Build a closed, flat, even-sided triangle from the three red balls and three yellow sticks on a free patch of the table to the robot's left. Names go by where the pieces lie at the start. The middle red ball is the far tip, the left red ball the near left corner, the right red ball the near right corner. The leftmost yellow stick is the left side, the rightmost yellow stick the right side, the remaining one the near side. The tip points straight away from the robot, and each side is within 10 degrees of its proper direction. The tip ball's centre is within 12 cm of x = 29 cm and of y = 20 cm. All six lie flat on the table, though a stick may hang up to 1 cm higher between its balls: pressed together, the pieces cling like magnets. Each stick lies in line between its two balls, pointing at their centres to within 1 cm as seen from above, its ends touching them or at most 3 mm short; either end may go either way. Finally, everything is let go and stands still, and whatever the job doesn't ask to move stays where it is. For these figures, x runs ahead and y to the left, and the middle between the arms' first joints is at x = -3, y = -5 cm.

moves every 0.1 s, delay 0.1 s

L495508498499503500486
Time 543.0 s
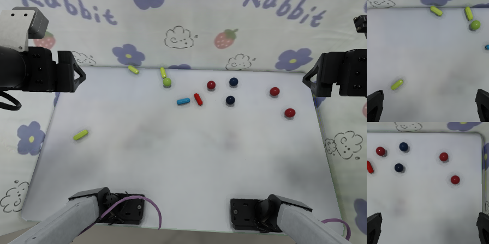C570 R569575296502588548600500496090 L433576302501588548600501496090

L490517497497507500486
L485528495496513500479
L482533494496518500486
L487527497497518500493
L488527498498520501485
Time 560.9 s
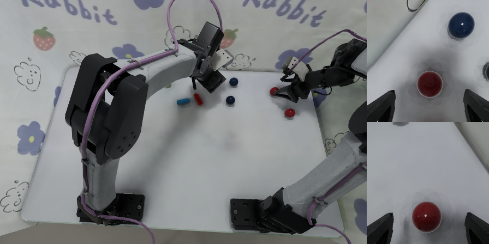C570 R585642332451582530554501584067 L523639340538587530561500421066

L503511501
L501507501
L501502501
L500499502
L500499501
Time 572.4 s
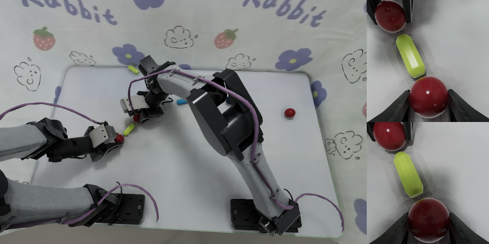C570 R452651305437570467453500588034 L437650285562571533546501411034

R501500498
hold
hold
hold
hold
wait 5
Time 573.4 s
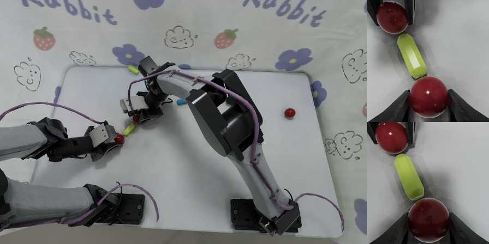C570 R452651305437570467453500588034 L437650286562571533546501411034

hold
R499500498 L501500502
R497500496 L503501505
R497500495 L503501505
R497500496 L501501504
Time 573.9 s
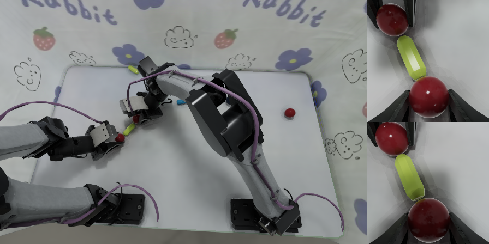C570 R452651305438571467454500589034 L438650286563571532545500411034

R497500498 L499500502
R497500498 L499500502
R497500498 L499500502
R497500498 L499501502
R498500498 L499500502
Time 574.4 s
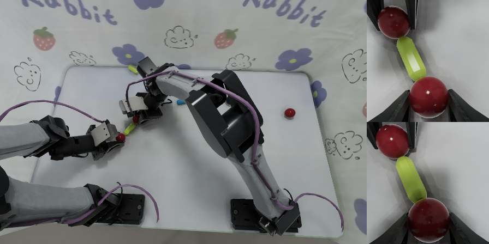C570 R452651304438571467454501589034 L438650286563571532546499411034

R498500498 L499500502
R498500498
R498500498
R498500499
R498500499
R498500499
R498500499
R499500499
R500500500
R501500500500500500540 L500500500500500500540
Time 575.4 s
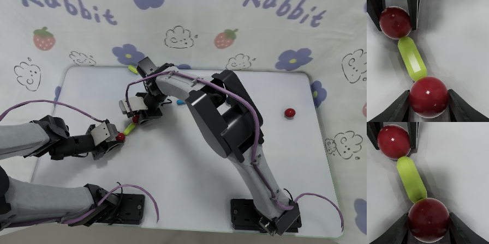C570 R452651304438571467454501589034 L438650287563571533546500411034

R501500500500500500540 L500500500500500500540
R501499502500500500525 L500500499499500499525
R503497509 L501499498
R506497513501503501500 L501499497
R505497512 L502499496
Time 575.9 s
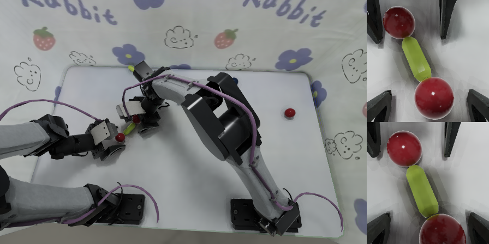C570 R450652301439571465452502587073 L437650288562571534546502411073

R504497511 L502500496
R505483513502502502500 L497495498500499500500
R505469514503501503500 L492490501501499502500
R503470511503500503500 L492490502502499502500
R503463509503500503500 L492488502502499503500
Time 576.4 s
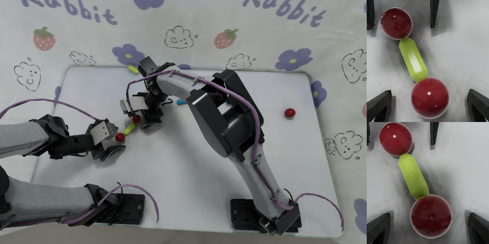C570 R453651305438571467455502589073 L437649287563571532546499411073

R504458505503499503500 L494488499
R505459506501504502495 L495487498
R506462508500509502495 L494487498
R505467515500516503491 L494487497
R502472520499521503493 L494487497
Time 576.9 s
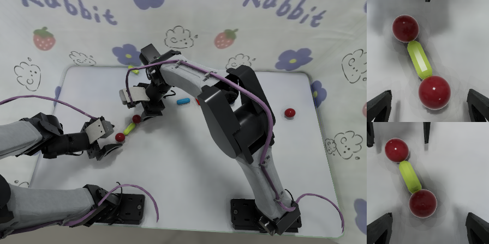C570 R455641308436571471460501591068 L436645288562571533547500412073

R497478528499524504490 L499490494499498504500
R493480535501526505493 L504492492496495506500
R493482539502527505490 L502493491493489510500
R493483542503528505493 L499495492490484513500
R492482545505529505490 L493496494487481514500
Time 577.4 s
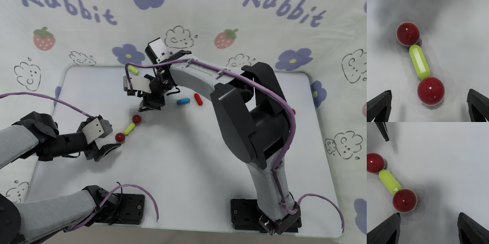C570 R456638316429569486487506599052 L437640286557574536552502414073

R492482546506529506493 L489497497486478515500
R492482546506529506493 L486495499486476515500
R492481547507529506500 L484493500486475515500
R491481547507530506500 L483493499485474515500
R491484546507530506500 L482493499485474514500
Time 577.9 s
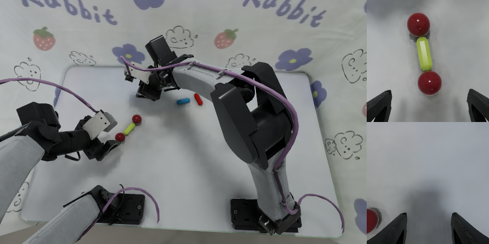C570 R454637329427567510519505598041 L436636286537586535569500427073

R491488545507530506500 L480493501485474514500
R492492545507530506500 L480493500484474514500
R489498543507530506500 L479493501484474514500
R487504543506529505500 L479493502484475514500
R486508541506527505500 L478494502484475514500
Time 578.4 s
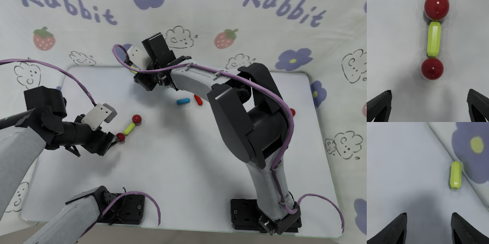C570 R454636343433565537551503586041 L434634285519596522585495447073

R486508538507524505500 L479494502485476513500
R490503529507518505500 L482495502490481511500
R490503523507512504500 L482496502490482510500
R489502518506507504500 L483496502489482510500
R488500516507505504500 L484496504491485509500
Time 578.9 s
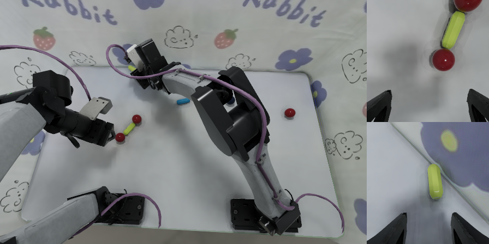C570 R451642352442564550567502574041 L430632286508599507595494469073

R488502513506503503500 L484496505490484509500
R488502511506503503500 L484496504489484508500
R488499511506502503500 L486496504490486508500
R490497508506502503500 L486497503490486507500
R491494507506502503500 L486496500488485507500
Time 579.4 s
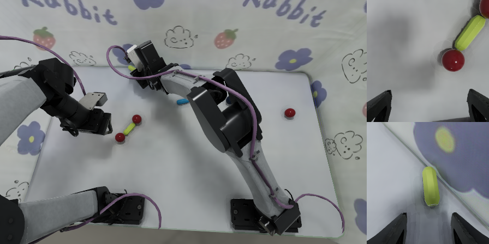C570 R450646354442563552568502573041 L427632289505600493599494487073

R491493507506502503500 L486496501489486507500
R491494507506502503500 L486497501490487507500
R491494507506502503500 L487496499491489506500
R492495506505502503500 L488496498494492506500
R495495504503501502500 L489497498496495505500
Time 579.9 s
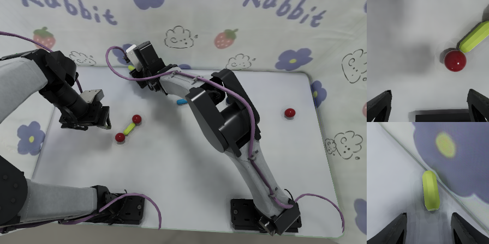C570 R448645355442561554569501572041 L426631291506598480600494503073

R498495504 L490498496498497505500
R500496503 L490498498499498506500
R501499502 L490499499499499506500
R502502500 L490499499499499506500
R502503500 L491499499500499505500
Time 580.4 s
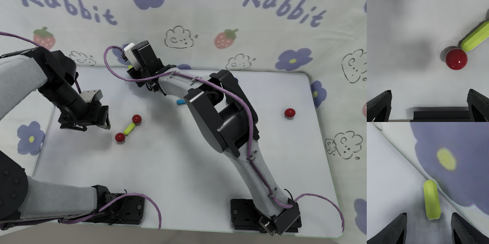C570 R447644356441558556569500572041 L425631290505598479600496505073

R502503500 L493499500500500503500
R502502500 L496499501
R501502499 L498499501
hold
hold
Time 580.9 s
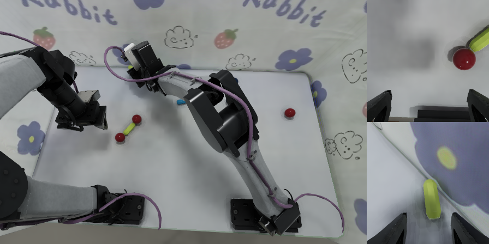C570 R447644356442559556569500572041 L423631290502598478600500506073

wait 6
R498508502
R495513505
R494515506
R495514505501500500500
R496510504
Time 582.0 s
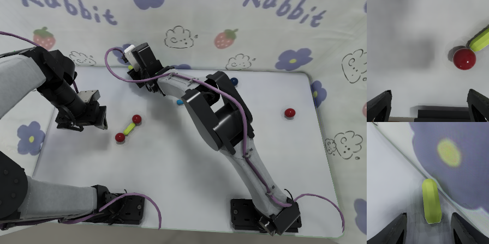C570 R446648357442559556569500572041 L423631290502598478600500506073

R495505506
R494501507503500501500
R494500507503500502500
R494501506503500501500
R495502506
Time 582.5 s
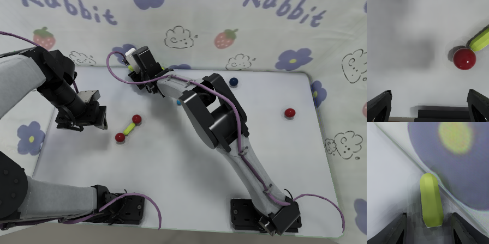C570 R445652358442560555569500572041 L423631290502598478600500506073

R496501504
R497501502
R498501501
R498501501
R498501501
R498501501
R498501501
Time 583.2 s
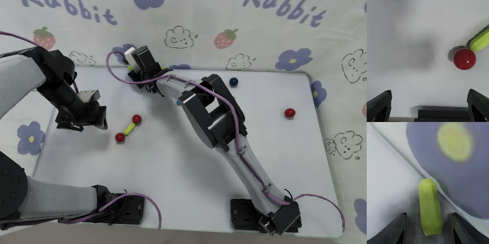C570 R445652359442559556570500572041 L423631290502598478600500506073

hold
hold
hold
R500501498
R500501498
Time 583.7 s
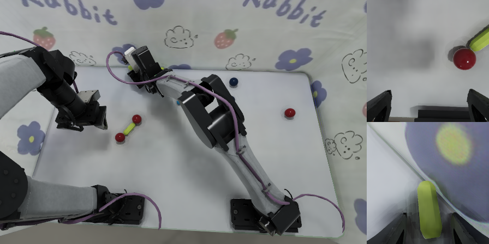C570 R444652360442558557570500572041 L423631290502598478600500506073

R500501498
R500502498
hold
hold
hold
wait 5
